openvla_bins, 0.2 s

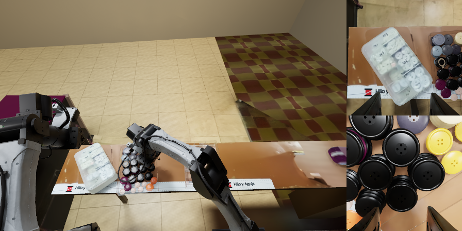R -111 217 796, -10 60 79, 51 -65 56, 43. L -343 86 594, -4 23 97, 100 0 4, 43. Camera 815, 1 -65 -76

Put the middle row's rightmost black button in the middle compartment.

127 131 132 127 128 128 110 128 128 128 128 128 128 110
